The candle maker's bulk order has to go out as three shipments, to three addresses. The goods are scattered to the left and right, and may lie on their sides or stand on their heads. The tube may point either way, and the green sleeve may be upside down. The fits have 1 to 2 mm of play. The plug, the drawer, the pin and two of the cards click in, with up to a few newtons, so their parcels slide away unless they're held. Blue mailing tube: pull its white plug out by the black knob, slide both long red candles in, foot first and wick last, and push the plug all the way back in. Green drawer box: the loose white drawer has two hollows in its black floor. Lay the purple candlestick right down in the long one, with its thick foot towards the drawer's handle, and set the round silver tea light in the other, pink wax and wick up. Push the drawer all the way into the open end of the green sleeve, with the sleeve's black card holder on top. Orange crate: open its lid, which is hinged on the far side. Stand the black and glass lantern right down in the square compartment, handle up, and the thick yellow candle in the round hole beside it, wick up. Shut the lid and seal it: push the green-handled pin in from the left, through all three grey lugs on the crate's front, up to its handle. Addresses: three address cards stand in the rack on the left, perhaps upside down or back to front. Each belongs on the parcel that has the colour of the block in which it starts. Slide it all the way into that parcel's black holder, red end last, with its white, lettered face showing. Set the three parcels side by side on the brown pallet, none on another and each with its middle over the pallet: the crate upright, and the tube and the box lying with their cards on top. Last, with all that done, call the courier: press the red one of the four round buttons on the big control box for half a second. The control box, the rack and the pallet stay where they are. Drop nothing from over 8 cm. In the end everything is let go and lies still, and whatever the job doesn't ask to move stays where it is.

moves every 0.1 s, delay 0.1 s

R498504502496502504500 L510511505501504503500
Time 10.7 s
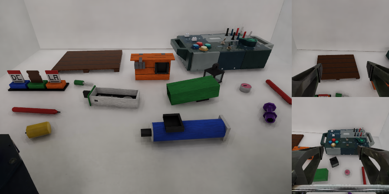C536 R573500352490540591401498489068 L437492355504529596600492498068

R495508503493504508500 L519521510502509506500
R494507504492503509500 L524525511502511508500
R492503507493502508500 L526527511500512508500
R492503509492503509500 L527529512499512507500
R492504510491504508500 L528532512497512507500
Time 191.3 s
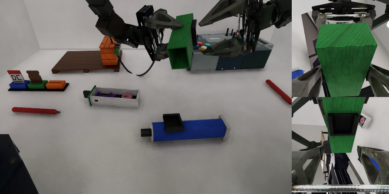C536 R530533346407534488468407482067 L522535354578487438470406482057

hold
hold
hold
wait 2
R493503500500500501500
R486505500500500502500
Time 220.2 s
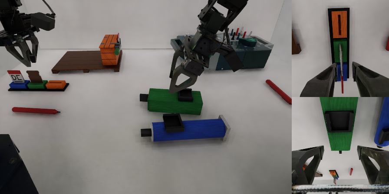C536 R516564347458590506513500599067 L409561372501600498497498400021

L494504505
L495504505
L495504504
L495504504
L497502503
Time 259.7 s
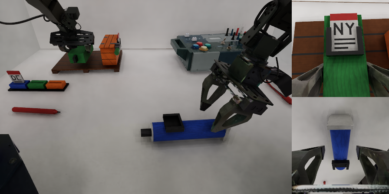C536 R534570319466594497493501600063 L432570420498577564600500503057

L500507501
L501512499
L502513497498501503490
L502516497498501503490
L503517497499501502490
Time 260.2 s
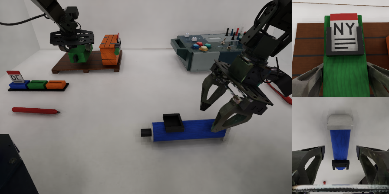C536 R534570319466594497493501600063 L432570421496576565600499507057

L502515497
L503512496499502502490
L503510496499502503490
L503510496499502502490
L503511496498502502490
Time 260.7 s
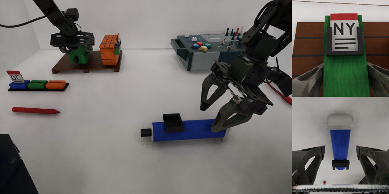C536 R534570319466594497493501600063 L431571421496576565600500507057

L504511495498502502490
L503508496
L501505497
L500504498
L499502498
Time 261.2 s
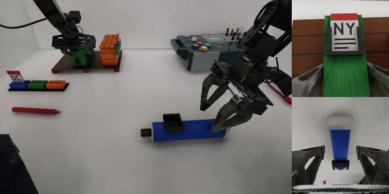C536 R534570319466594497493501600063 L432574420496577564600501505057

hold
L500501498
L499502498
hold
hold
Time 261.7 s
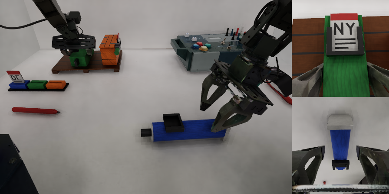C536 R534570319466594497493501600063 L432574420496577564600501505057

hold
hold
hold
hold
hold
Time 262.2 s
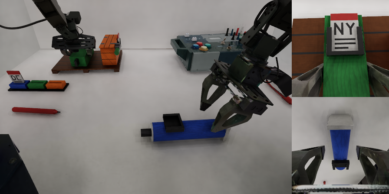C536 R534570319466594497493501600063 L432574420496577564600501505057

hold
R497505501 L499499500500500500514
R494510503 L500497501500500500510
R491515503501500501500 L502492496500500499507
R489516503 L503487491
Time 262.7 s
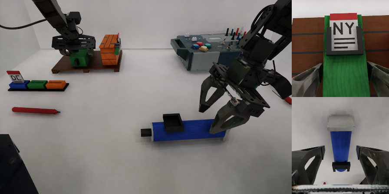C536 R533573320465594497493501600063 L432575419496577563600501505065

R490515502 L502479489
R492513500 L502474490
R494511500 L500475491
R495508500 L500480494
R497504499 L501483496
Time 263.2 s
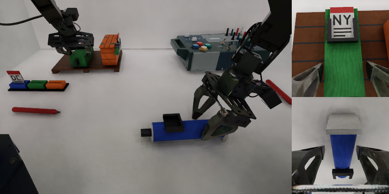C536 R530579320465594497493501600063 L433569413496578563600501505065

R498502498 L500485496
R499501497 L499486496
R501501497 L500485498
R502501496 L500486497
R502501494 L499486497
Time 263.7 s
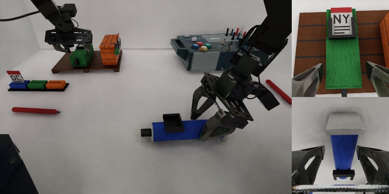C536 R529579321464593498494500600063 L433566411496577563600501504065

R503502494 L499489498
R502501495 L499490501
R502501495 L500492502
R502501495 L499492503
R502501496 L499492503
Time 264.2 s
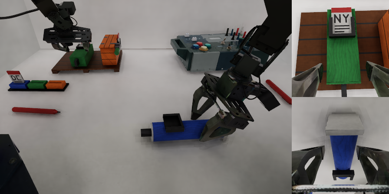C536 R530579320464593498494500600063 L433565410496577563600501505065

R502501496 L499492502
R501501496 L499495502
R501501497 L500497502
hold
hold
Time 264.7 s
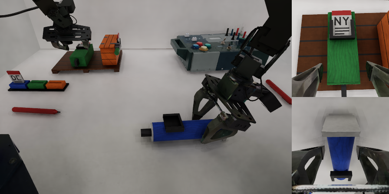C536 R530579319465594497493500600063 L433563410496577564600501505065

hold
L500498502
hold
hold
hold
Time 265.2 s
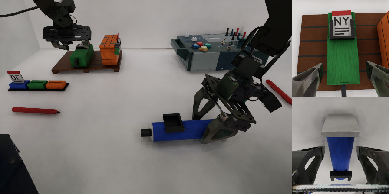C536 R530579319465594497493500600063 L433563410496577564600501505066

R500500500500500499469
R500500500500500499469
R498492502500500500482 L506498494501508502500
R496483505501500501490 L513497486502516503500
R497471505501500501490 L522500474500521503500
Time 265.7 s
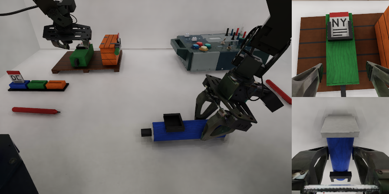C536 R531578319466594497495502600044 L435562409500576565600503496066

R499464503501499500490 L526502468499522504500
R499473504 L518504475498515502500
R498472507502498500490 L517506476498513501500
R497465511 L518506473498514501500
R497461512501501501490 L520506473498514501500
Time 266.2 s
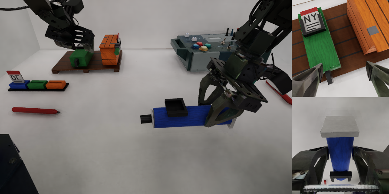C536 R530565319466594496495502600044 L443561400514576564595507471066

R499461520502503501490 L523506471498515501472
R500463526502505500490 L525508469498517501472
R500465529502506500490 L523507470498516501484
R499484534501506500490 L523508468498516500500
R499501541501508501490 L526508466498517500500
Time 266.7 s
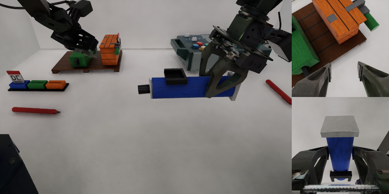C536 R530553325465594498499502600044 L452561391526576560587509451039

R500509539501508500490 L522508470497515500500
R500520530501507500490 L521509469497515500500
R499529524501505501490 L522509468497515500500
R499532521502505501490 L521509469497515500500
R500534518502505501490 L523510468497516499500
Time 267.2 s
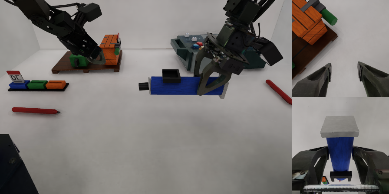C536 R530561336466594500505502600044 L462562380539576552573510432039

R500538513501504500490 L522509468497516499500
R500537510500505500490 L520509469497515499500
R501528507500504500490 L523510466497518499500
R502519505500504500490 L526511462497520499500
R502510505500503500490 L520510470497515499500
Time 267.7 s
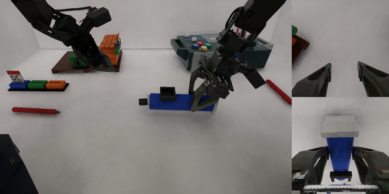C536 R529576339465594502508501600044 L472563369551576540553509416039

R501508505 L520510469496515498500
R501509504 L522512465496518498500
R502506505 L515512471496514499500
R501502505 L517515468495515499500
R502500505 L517517466494517499500
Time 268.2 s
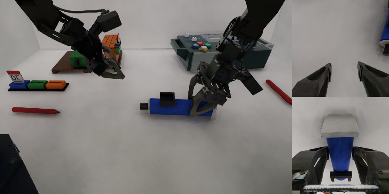C536 R529579339466594502508501600044 L482563359562574526529509405039

R501500505 L514516471494514499500
R502500505 L514515473495513499500
R502500505 L512515475495513499500
R501500504 L513514476495513498500
R501500504 L510512481495510499500
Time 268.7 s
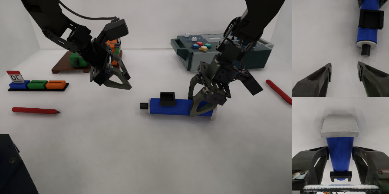C536 R529580339466594502509501600044 L488566351567574511510506401039

R500499504 L507512484496508499500
R500500502 L505513486496508499500
L505514486495507499500
L505513487495507499500
L505513487496507499500
